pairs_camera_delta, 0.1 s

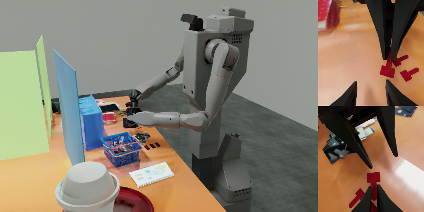R -185 107 2121, 0 85 -53, -94 18 29, 7. L -204 132 2073, -14 23 96, 99 -1 15, 37. Camera 883, 0 -94 -34

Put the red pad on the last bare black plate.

R: position x=-18 y=-9 z=+5 rotation rx=+0.3 ry=-3.8 rz=+0.2 grip=-3 | L: position x=-7 y=-11 z=+2 rotation rx=+1.6 ry=+1.2 rz=+2.3 grip=+1
